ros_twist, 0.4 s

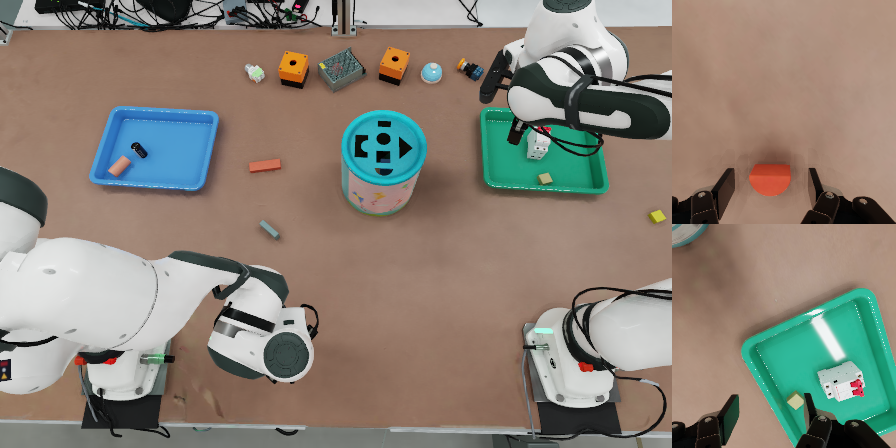R 452 -405 211, -1 -18 -98, 88 -46 7, 61. L -44 123 24, 7 7 -99, 77 -64 1, 68. Camera -98 3 1024, 36 2 -93, 1 -100 -2

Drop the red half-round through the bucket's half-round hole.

right_twist: {linear: {x: -0.001, y: -0.140, z: -0.029}, angular: {x: -0.11, y: 0.07, z: -0.21}}
right_gripper: {position: 0.062}
left_twist: {linear: {x: 0.001, y: 0.000, z: 0.001}, angular: {x: 0.01, y: 0.01, z: 0.00}}
left_gripper: {position: 0.023}
